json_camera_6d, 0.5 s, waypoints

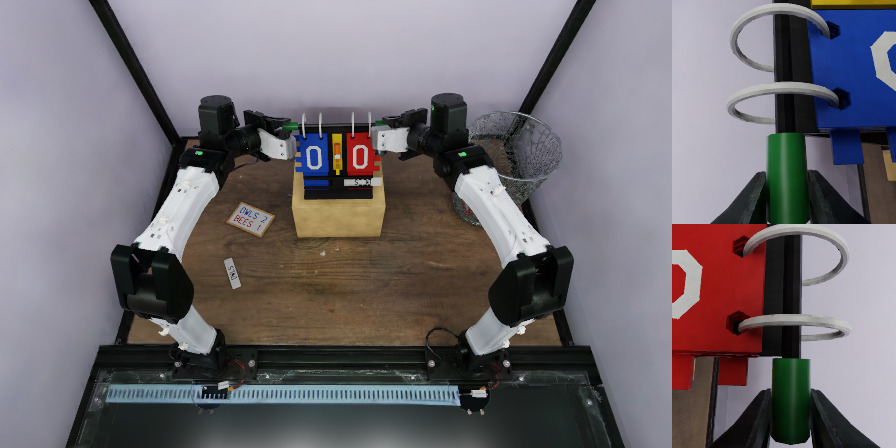R 119 -229 850, -55 -45 70, -4 -82 -56, 20. L -116 -228 859, 68 -41 61, 0 83 56, 20. Camera 959, -1 -52 -86
{"right": {"position": [0.119, -0.229, 0.850], "rotation": [-0.831, 0.340, -0.440, -0.039, -0.825, -0.564], "gripper": 0.020}, "left": {"position": [-0.116, -0.228, 0.859], "rotation": [0.735, 0.382, -0.560, -0.002, 0.827, 0.562], "gripper": 0.020}}

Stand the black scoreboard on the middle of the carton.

{"right": {"position": [0.119, -0.231, 0.843], "rotation": [-0.815, 0.346, -0.464, -0.023, -0.820, -0.572], "gripper": 0.000}, "left": {"position": [-0.113, -0.229, 0.849], "rotation": [0.719, 0.392, -0.574, 0.006, 0.822, 0.569], "gripper": 0.000}}
